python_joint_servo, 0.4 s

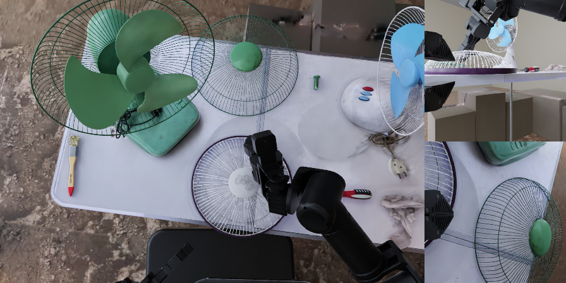R joints -1 -26 29 -125 -58 57 -47, 412 -75 60, 63 18 -76, 29 -96 0, 0. L joints 53 16 4 -98 -112 -28 57, 107 106 11, 71 -71 -1, 0 1 -100, 31. Camera 198 37 993, 22 0 -98, 1 -100 0
right.servo_j([-0.026, -0.463, 0.509, -2.188, -1.020, 0.994, -0.828])
right.gripper.move(0.000)
left.servo_j([0.928, 0.273, 0.067, -1.711, -1.960, -0.496, 0.998])
left.gripper.move(0.031)

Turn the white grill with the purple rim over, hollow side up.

right.servo_j([0.056, -0.460, 0.522, -2.257, -0.995, 0.988, -0.859])
left.servo_j([0.911, 0.319, 0.010, -1.687, -1.919, -0.442, 0.990])
left.gripper.move(0.030)
